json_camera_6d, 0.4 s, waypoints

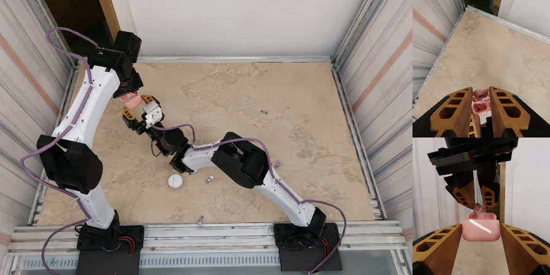R -226 -107 913, -61 -79 4, 75 -56 35, 60. L -259 -152 894, -27 6 96, 88 -39 27, 22. Camera 950, 1 -50 -87
{"right": {"position": [-0.226, -0.107, 0.913], "rotation": [0.255, -0.244, -0.936, 0.748, -0.564, 0.351], "gripper": 0.060}, "left": {"position": [-0.259, -0.152, 0.894], "rotation": [-0.390, -0.919, -0.056, 0.881, -0.390, 0.269], "gripper": 0.022}}

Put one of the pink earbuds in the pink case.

{"right": {"position": [-0.227, -0.105, 0.913], "rotation": [0.236, -0.236, -0.943, 0.757, -0.563, 0.331], "gripper": 0.018}, "left": {"position": [-0.264, -0.153, 0.881], "rotation": [-0.419, -0.898, -0.132, 0.860, -0.439, 0.259], "gripper": 0.018}}
